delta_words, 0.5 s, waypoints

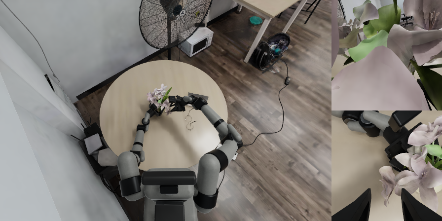R 15 1040 598, -71 71 -4, -11 -6 99, 36. L -55 1128 689, 74 -5 67, 66 22 -71, 69. Camera 1201, -2 87 49, 100 2 0

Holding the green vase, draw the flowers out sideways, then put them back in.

R left 14 down 13 near 1 tipaway 0 open 1 L down 6 near 2 tipnear 1 close 2
